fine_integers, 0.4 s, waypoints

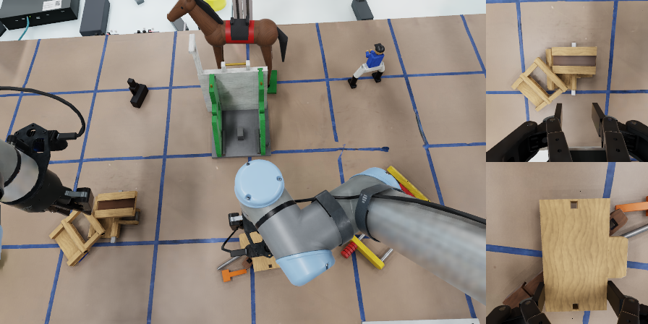R 344 -29 33, 1 -2 -100, -13 99 -2, 76. L 350 344 193, 0 0 -100, 1 -100 0, 39. Camera 175 -20 791, 40 4 -91, -2 -100 -5
34432,-2946,3271,-2107,31217,-357,7573,34966,34421,19325,31393,103,17,3911

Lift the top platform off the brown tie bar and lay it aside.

34404,-3028,4707,-2107,31217,-357,3602,34980,34419,19327,31393,101,19,3945
